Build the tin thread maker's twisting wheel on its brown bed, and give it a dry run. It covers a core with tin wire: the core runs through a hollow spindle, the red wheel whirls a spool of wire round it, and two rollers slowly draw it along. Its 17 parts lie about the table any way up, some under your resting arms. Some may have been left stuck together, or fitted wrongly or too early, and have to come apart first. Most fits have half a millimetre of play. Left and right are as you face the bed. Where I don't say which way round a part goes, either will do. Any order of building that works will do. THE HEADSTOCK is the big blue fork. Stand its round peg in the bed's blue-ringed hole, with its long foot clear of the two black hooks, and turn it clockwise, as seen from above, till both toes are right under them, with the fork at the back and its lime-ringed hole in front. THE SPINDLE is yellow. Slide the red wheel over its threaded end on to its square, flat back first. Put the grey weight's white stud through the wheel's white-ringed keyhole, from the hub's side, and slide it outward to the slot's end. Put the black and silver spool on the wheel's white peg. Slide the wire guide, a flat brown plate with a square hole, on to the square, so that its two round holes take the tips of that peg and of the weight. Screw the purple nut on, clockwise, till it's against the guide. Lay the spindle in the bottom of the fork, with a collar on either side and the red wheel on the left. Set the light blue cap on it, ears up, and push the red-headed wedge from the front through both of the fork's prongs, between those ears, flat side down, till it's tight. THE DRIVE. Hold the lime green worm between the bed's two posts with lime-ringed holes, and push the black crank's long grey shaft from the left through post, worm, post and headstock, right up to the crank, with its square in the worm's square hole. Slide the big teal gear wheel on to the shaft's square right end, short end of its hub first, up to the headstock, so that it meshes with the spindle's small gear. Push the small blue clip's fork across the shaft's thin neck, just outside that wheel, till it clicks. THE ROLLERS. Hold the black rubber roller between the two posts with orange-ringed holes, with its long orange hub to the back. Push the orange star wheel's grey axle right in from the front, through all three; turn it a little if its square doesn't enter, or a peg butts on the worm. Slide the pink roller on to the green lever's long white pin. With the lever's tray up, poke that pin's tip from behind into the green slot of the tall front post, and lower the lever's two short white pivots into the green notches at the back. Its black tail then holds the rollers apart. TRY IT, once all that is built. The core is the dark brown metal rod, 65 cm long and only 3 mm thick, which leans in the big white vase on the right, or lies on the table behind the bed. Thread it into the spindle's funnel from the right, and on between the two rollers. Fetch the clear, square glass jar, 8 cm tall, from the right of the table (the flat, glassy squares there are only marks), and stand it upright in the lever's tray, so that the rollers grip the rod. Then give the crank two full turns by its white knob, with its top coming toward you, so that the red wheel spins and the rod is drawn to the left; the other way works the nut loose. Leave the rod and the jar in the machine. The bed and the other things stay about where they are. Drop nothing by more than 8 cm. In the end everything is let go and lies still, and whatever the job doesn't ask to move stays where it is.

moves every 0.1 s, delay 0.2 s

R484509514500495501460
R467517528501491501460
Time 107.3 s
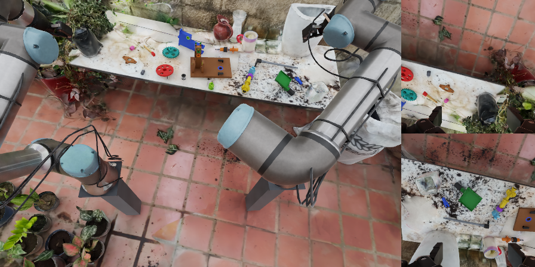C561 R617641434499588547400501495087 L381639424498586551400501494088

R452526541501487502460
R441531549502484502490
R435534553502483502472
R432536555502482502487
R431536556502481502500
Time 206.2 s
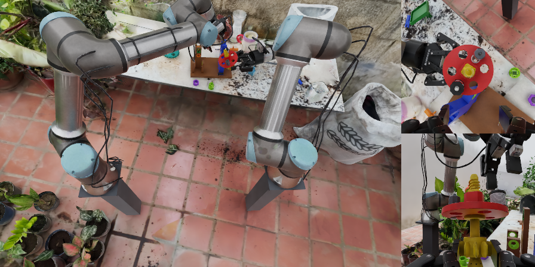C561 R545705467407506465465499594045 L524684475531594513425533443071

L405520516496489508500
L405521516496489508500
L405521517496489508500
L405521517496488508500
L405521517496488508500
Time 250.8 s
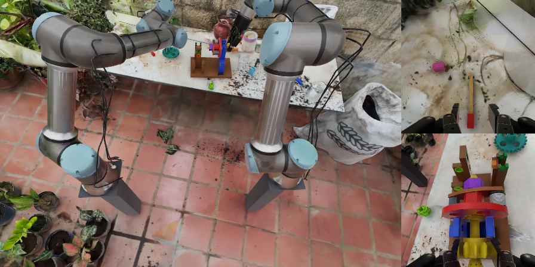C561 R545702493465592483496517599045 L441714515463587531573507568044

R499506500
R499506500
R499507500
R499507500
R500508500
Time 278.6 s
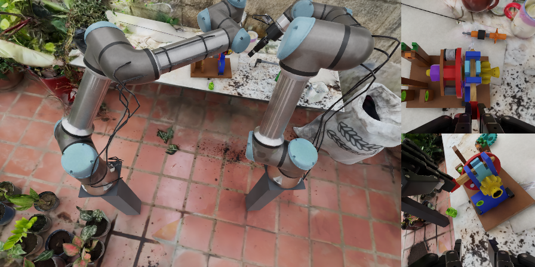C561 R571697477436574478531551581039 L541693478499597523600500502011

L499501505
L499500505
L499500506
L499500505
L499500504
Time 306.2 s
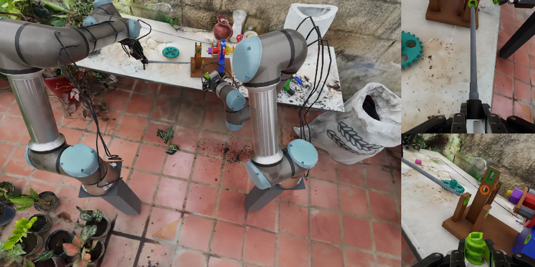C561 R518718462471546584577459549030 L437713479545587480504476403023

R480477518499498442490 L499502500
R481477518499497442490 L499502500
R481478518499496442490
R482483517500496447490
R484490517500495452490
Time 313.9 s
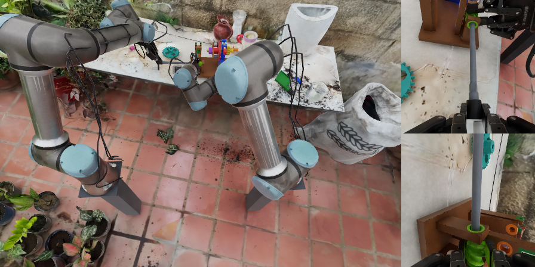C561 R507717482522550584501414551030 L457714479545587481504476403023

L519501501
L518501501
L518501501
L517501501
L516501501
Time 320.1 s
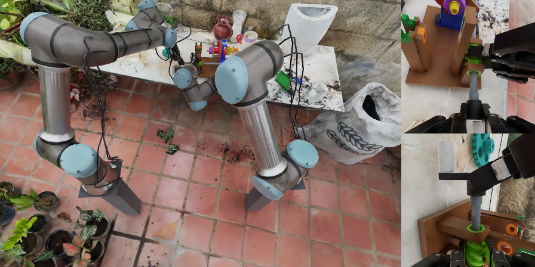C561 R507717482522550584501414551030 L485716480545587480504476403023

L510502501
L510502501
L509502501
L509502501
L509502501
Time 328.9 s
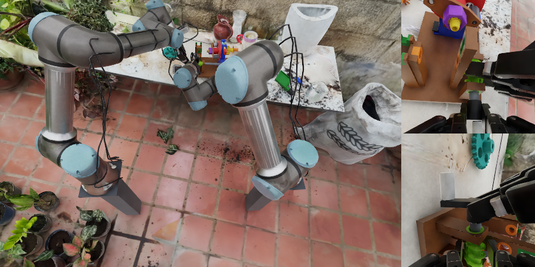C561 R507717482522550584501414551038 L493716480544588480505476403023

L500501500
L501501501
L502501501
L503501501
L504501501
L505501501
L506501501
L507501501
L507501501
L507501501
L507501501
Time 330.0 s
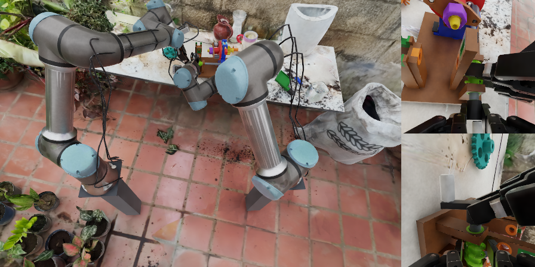C561 R507717482522550584501414551038 L494716480544588480505476403023

L507501501
L506501501
L505500501
L504500501
L502500501
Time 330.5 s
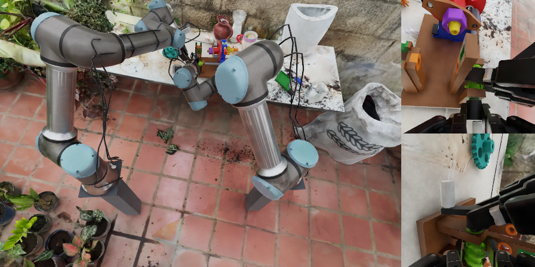C561 R507717482522550584501414551038 L496716480544588480505476403023

hold
hold
hold
L501500501500500500514
L501500501500500500514
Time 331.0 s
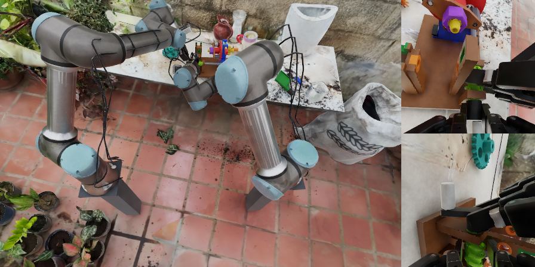C561 R507717482522550584501414551038 L496716480544588480505475403023

L501500501500500500514
L501500501500500500514
L500501500500500500507
hold
hold
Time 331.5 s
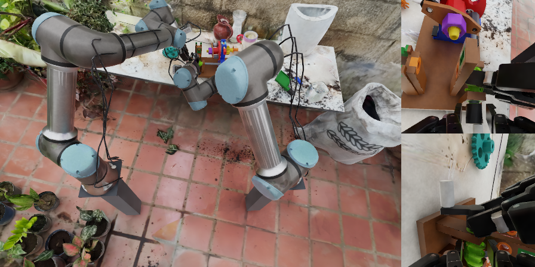C561 R507717482522550584501414551038 L496715481544588480505476403037

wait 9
L497493502
L494487503
L486473506
L479459508
R498496493 L462454502502500503500
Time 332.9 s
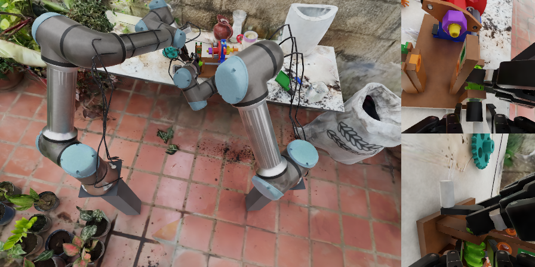C561 R507717482522550584501414551038 L495715481544588480505475403037

R496492486 L447454495504500506500
R492481473500500500510 L435456489505500509500
R488470463500500501510 L427459484506500511500
R482463477494493493510 L422461481506500512500
R477459494487486486510 L420461480506500513500
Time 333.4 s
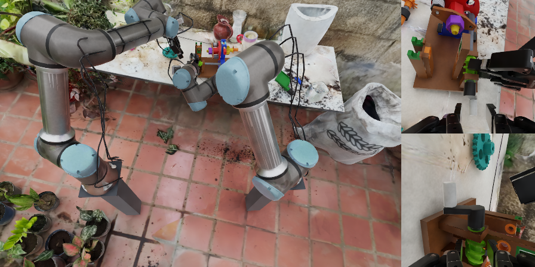C561 R505714478522550584501414551038 L481702480539590482506478403037

R471462514479477477500 L419461479506500513500
R466465528473471472500 L419462478506500513500
R463471540469466469500 L419462478506500513500
R460476546468463469500 L419462478506500513500
R457483551467460470500 L419462478506500513500
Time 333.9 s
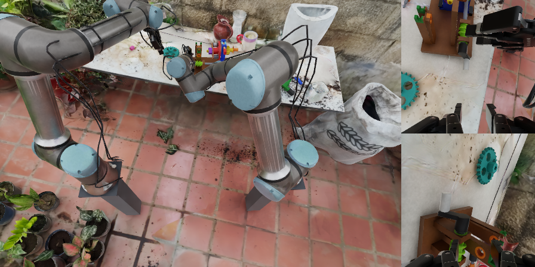C561 R497704479517562577474428564048 L457691474526596488509485401037

R454488554467458472500 L419462478506500513500
R453498555466456475500 L419462478506500513500
R452504556466454477500 L419462478506500513500
R454511555466453481500 L438470483504500509500
R455517553466451484500 L458479488503501506500
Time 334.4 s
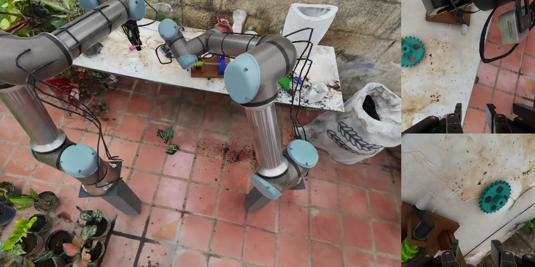C561 R482701495510581557429466561048 L433680468513599494511493401037

R459528549469454488500 L476488493502501504500
R461538545472457491500 L488493496
R473532532480469495500 L494496498
R482524521487479497500 L497497499
R491515511493488499500 L498498499
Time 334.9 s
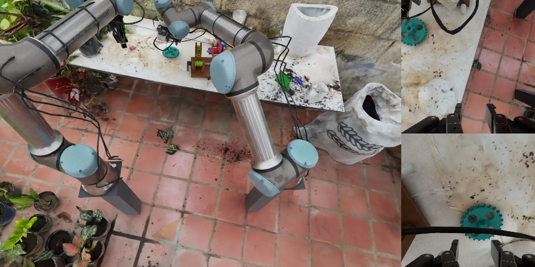C561 R469708511502595531404493527048 L423675465508600497510496401037

R496508505497494499500
R499504503498497500500
R500502501
hold
hold
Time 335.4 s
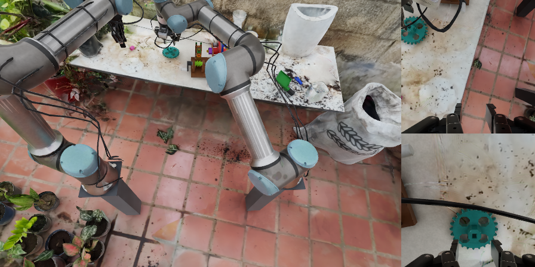C561 R467711513500597525402496517048 L422675465507600497510496401037

hold
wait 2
R500511503
R499522507
R498530510
R498538512501501500500
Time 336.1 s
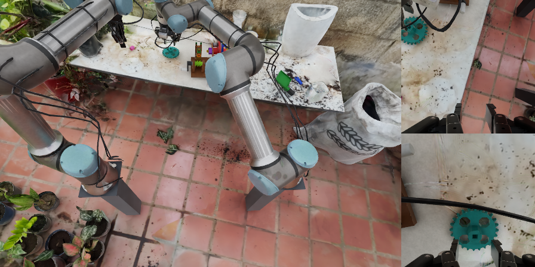C561 R467712514500597524402495517048 L422675465507600497510496401037

R499538511
R499537511
R500530508
R500524507
R500516504
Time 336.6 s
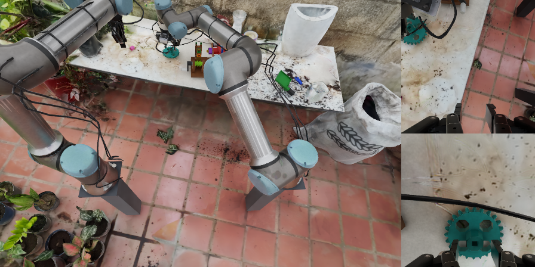C561 R466723517500597525402495517048 L422675465507600497510496401037

R500510503
R500506501500500500460
R500504501500500500460
R500502500500500500460
hold
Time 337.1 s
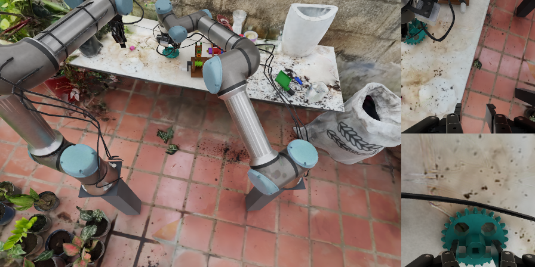C561 R466727518500597525402495518048 L422675465507600497510496401037

R500501500500500500466
R500501500500500500473
R500501500500500500473
R500501500500500500473
hold
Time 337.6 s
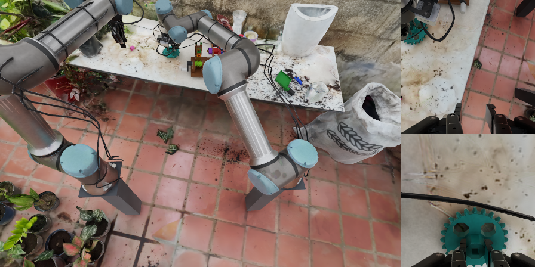C561 R466727518499597525402495518027 L422675465507600497510496401037

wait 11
R500488499
R500475499
R504457488
R508440477
R514429464
R519425454
R524425447
R528425444
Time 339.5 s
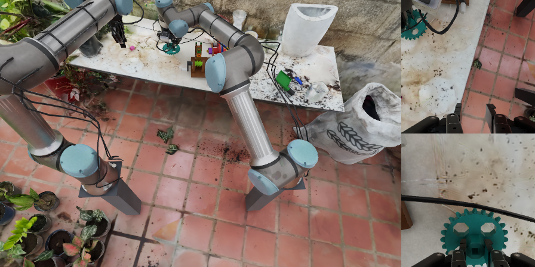C561 R469713512500597525402495518027 L422675465507600497510496401037

R533428442
R537430441499500500490
R542433439489505502490
R546436438479510504490
R551439439469516507490 L520509505498500496500
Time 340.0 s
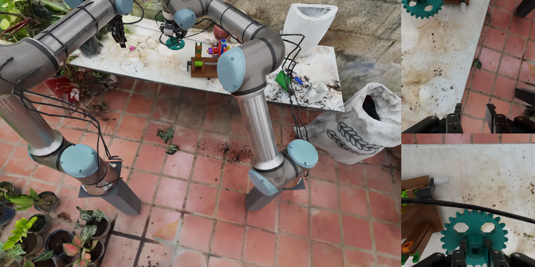C561 R478693496500597524402495518027 L422675465507600497510496401037

R554442438463520509490 L539518510497500493500
R558444439459524512490 L558527516495499490500
R561447440457527514490 L570532519495499488500
R564452442457531516490 L576535521494499488500
R566457445457533518490 L579536521494500487500
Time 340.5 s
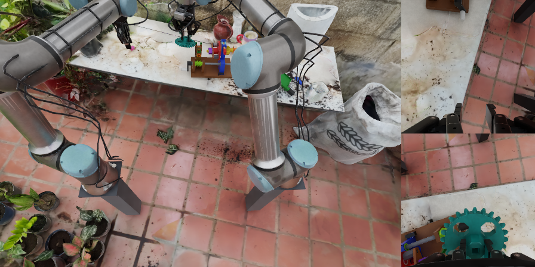C561 R495677478493599489407498537027 L432679467513599494510493401037

R566463450458536520490 L581536521494500487500
R566469454459538521490 L581537521494500487500
R565476460461539522490 L581537522494500487500
R564481465462541523490 L581537522494500487500
R563488471464542523490 L581537522494500487500
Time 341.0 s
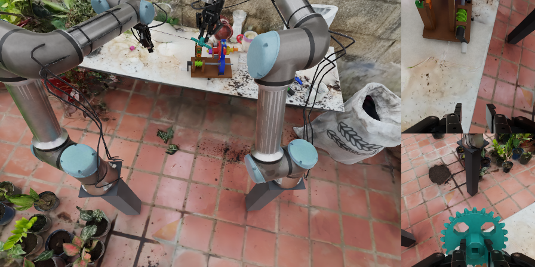C561 R515667463464582455426505567027 L456690473526596488509485401037

R562494476465543524490 L581537521494500487500
R559500482467544524490 L582537521494500487500
R558506487468545524490 L582537521494500487500
R555512493469546523490 L562529516495500490500
R553517498470547523490 L542520511497500493500
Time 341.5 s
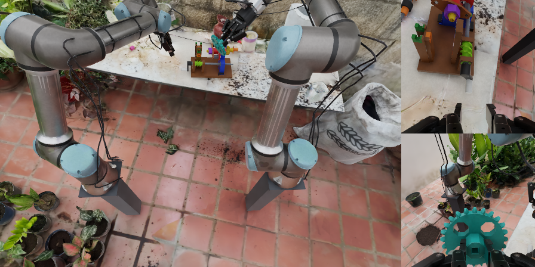C561 R534665455427550454459522588027 L480701480539590482506478403037

R553526505475540519490 L524512507498500496500
R555535511480533516490 L512507504
R553547520487522511490 L506504502
R551557527493514506490 L503502501
R543565535496508503490 L502501501
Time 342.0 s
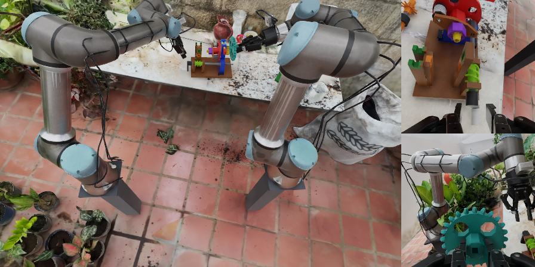C561 R551673456405523480491541591027 L490706483544587480505475403037

R535570541498504501490
R526571542
R520571542
R513567538
R507562535
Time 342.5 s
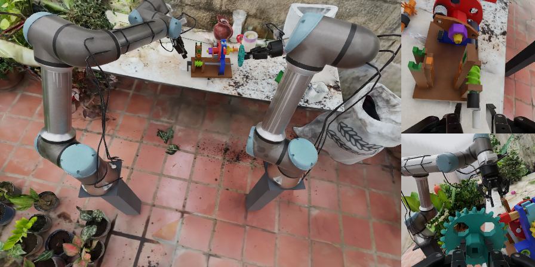C561 R562693467403520485496545589027 L491706483544587480505475403037

R503557532
R499553530
R498547527
R496541524
R497529517
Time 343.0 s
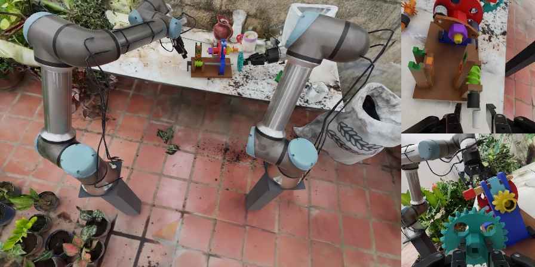C561 R564711477403520485496545589027 L491706483544587480505475403037

R497518511
R498510506
R498504503
R499501502
hold
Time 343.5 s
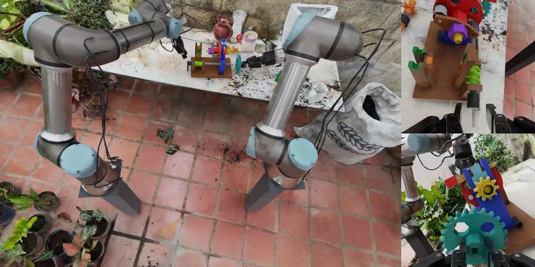C561 R563718481403520485496545589027 L491706483544587480505475403037

hold
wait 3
L504510498499500498500
L508520495498499496500
L512527494498499495500
L514533492498499496500
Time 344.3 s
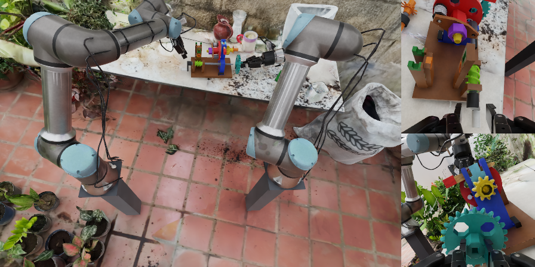C561 R563719482403520485496545589027 L491706483545587480504475403037

L513529493
L512524494
L508517496
L505511497
L503507498499500500463
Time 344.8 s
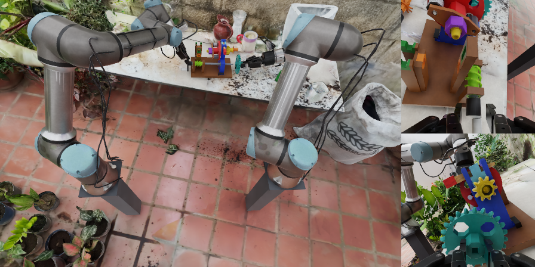C561 R563718482403520485496545589027 L494714481548585479504474404037

L502505499499500500463
L502504500500500500463
L501503500
L501502500500500500477
L501502500500500500477
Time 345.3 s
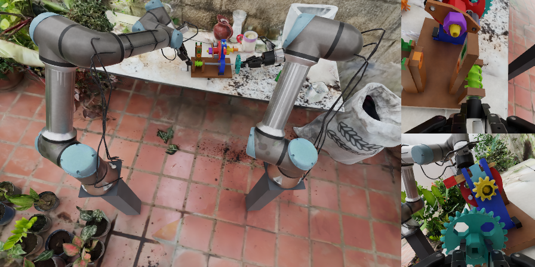C561 R563718482403520485496545589027 L495715480548585479504473404023

L500502500500500501477
L500502500
L500502500
L499502500
L499502499
L499502499
L499502499
L499502499
L499502499
L499502499
L499502499
L499502499
L499502499
L499502499
L499502500
L499501499
L499500499
L499500499504500500490
L499500499508501501490
L499500499508501500490
L499500499506500501490
L499500499504500500490
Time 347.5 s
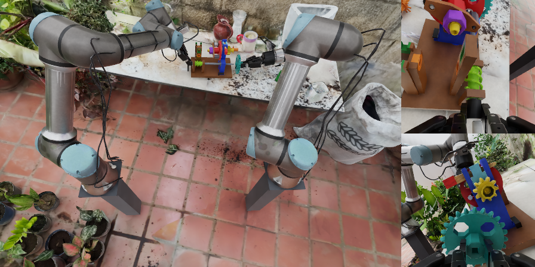C561 R563718482403520485496545589027 L496715480548586482504477403023

hold
hold
hold
hold
hold
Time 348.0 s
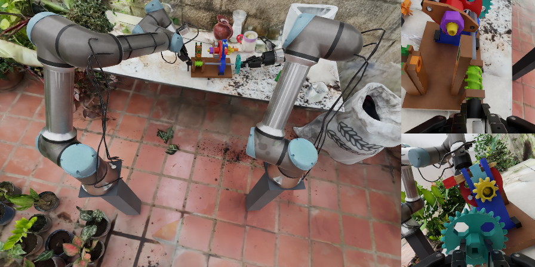C561 R563718482403520485496545589027 L496715480548586485504481402023

hold
R498501501503500500490 L499499500
R496501502507501499490
R496501501506501499490
R496500501505501499490
R497499500504501499490
R498498500
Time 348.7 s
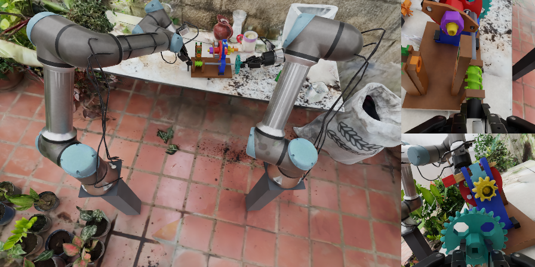C561 R562719482403521487497541591027 L496715480548586485504481402023

R498498500
R499498500
hold
hold
hold
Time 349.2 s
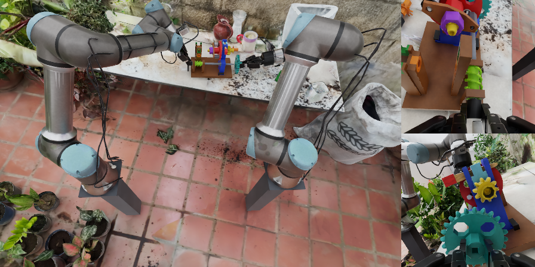C561 R562719482403522488497539592027 L495715480548586485504481402023

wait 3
R498500500
R497500499
R495500500
R495500500
R493500500
R491500500
R491500500
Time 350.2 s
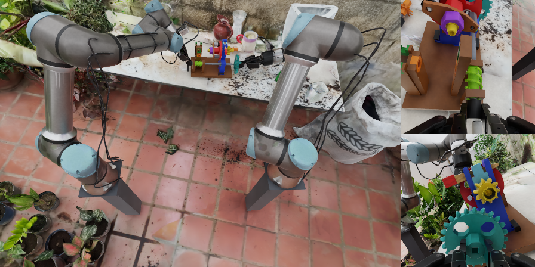C561 R561718482403522488497539592027 L495715480548586485504481402023

R492500500
R493500500
R493500500
R492500500
R490500500
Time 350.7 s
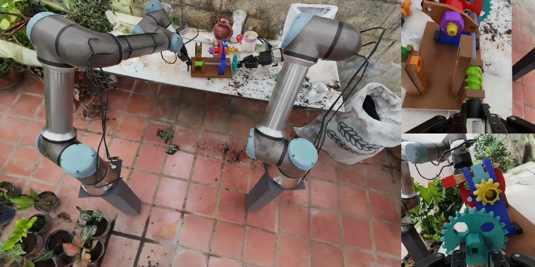C561 R558718482403522488497539592027 L495715480548586485504481402023

R488499499
R486499499
R487499499
R489500500
R491500500
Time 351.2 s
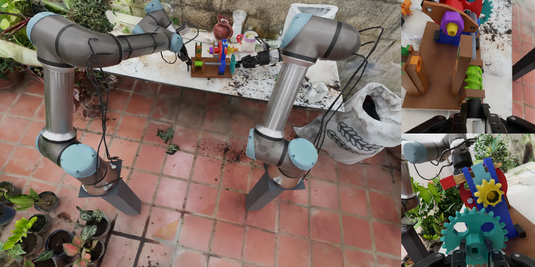C561 R555718482403522488497539592027 L495715480548586485504481402023

R492500500
R491500500
R490500500
R489500500
R488500500
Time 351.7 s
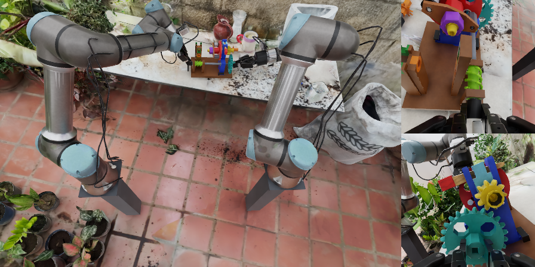C561 R552718482403522488497539592027 L495715480548586485504481402023

R489499500
R491499500
R494500500
R496500500
R498500500
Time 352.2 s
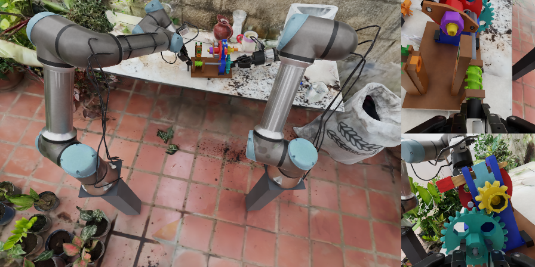C561 R549718482403522488497539592027 L495715480548586485504481402023

hold
hold
hold
hold
hold
hold
L500499500
R499500500 L501499500
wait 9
R500500500501500500514
R500500500501499500514
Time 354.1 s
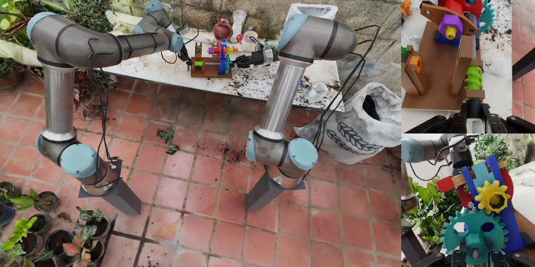C561 R548718482403522488497539592027 L496715480548586485504481402023

R500500500501499500514
R500500500500499500514
R500500500500500500511
hold
hold
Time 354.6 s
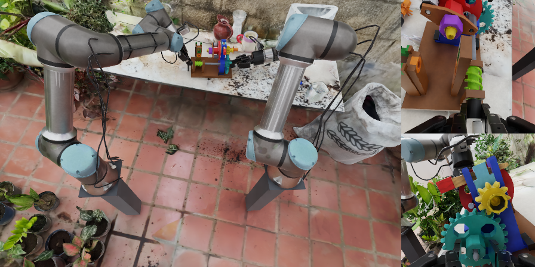C561 R548718482403522488497538592040 L496715480548586485504481402023

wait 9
R508498501
R515497502
R531491501
R545487500
R553476486
R557466472
